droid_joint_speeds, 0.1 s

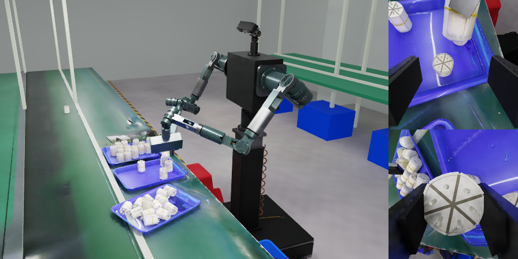R joints -63 84 49 -98 25 69 67, 495 10 143, 47 52 -72, -17 -74 -65, 36. L joints -129 -86 130 -78 -62 88 51, 519 98 159, -15 -60 -79, -99 12 10, 58. Camera 950 1675 884, -32 -88 -34, -94 35 0

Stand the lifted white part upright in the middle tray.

[0.65, 0.25, -0.26, 0.72, -0.32, 0.92, -0.34, 0.69, -0.33, 0.05, 0.41, 0.25, 0.78, 0.24, -1.37, 0.29]
